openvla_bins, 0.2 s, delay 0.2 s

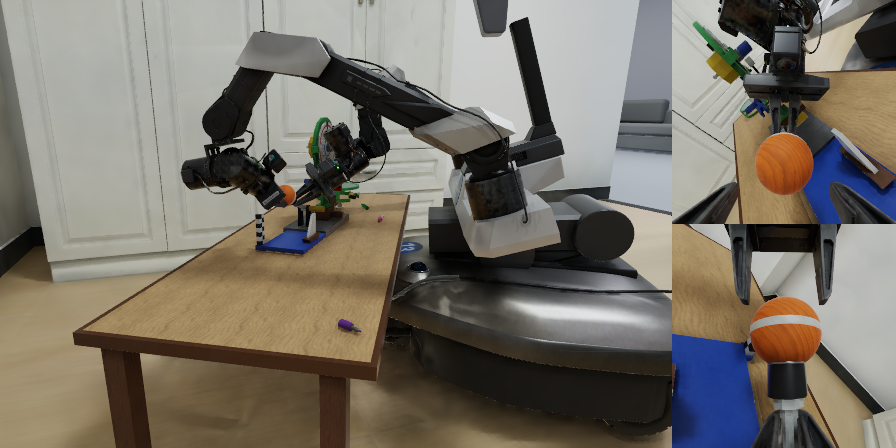R -95 -56 1027, -81 56 -17, -58 -75 32, 11. L -132 -67 935, 28 21 94, 61 71 -34, 62. Camera 600, 0 -97 -25

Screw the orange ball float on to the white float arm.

128 128 128 128 128 128 0 128 128 127 128 128 128 171
